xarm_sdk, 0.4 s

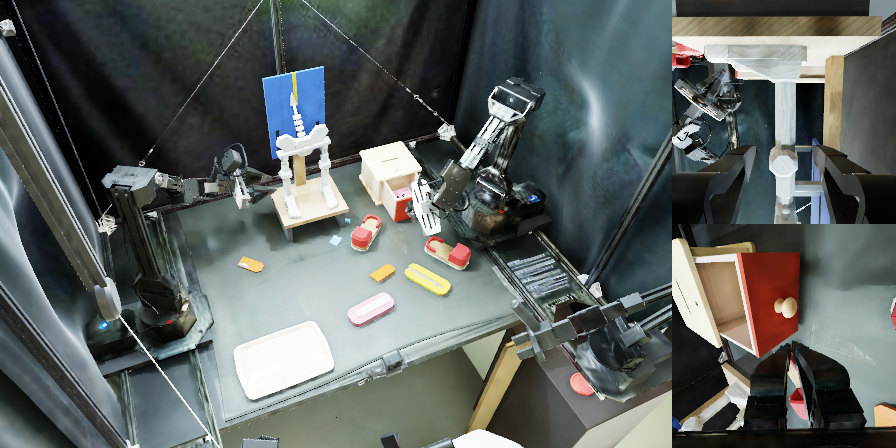R 62 -246 87, 64 -2 -77, -77 4 -64, 0. L 240 113 172, -3 -98 -21, 100 -3 0, 44. Camera -826 349 1153, 63 -26 -73, -38 -92 0
right.set_servo_cartesian([62.2, -246.5, 86.9, -140.4, 0.3, -92.5])
right.set_gripper_position(0)
left.set_servo_cartesian([240.4, 113.0, 172.4, 179.6, 78.0, 87.9])
left.set_gripper_position(601)

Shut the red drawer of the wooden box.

right.set_servo_cartesian([94.1, -251.6, 53.3, -135.8, 0.3, -90.9])
left.set_servo_cartesian([240.2, 112.8, 172.3, 179.7, 78.0, 87.9])
